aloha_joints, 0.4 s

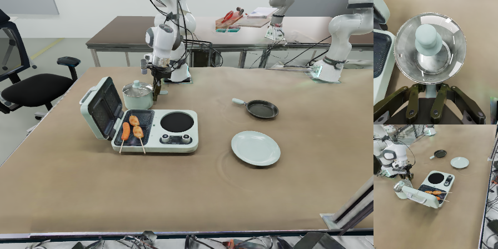R joints -28 -9 5 -172 -52 166 107, 299 -118 41, 5 -23 -97, -98 -18 0, 26. Camera 1247 35 619, -77 2 -64, 2 100 0
[-0.486, -0.156, 0.079, -2.998, -0.900, 2.894, 1.871, 0.41]

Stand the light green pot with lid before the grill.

[-0.486, -0.148, 0.078, -2.997, -0.901, 2.897, 1.876, 0.09]
